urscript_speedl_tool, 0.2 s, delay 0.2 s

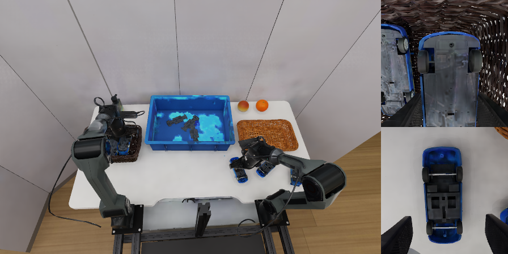R 249 925 387, -3 99 12, 97 0 25, 70. L -323 899 519, 1 100 0, 100 -1 2, 49. Camera 1018, 0 84 55, 100 0 0

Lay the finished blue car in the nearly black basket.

speedl(in_tool([0.000, 0.000, 0.000, 0.00, 0.00, 0.00]), a=5) # right
rq_move(73) # right
speedl(in_tool([-0.007, -0.003, 0.078, 0.00, -0.01, -0.02]), a=5) # left
rq_move(156) # left
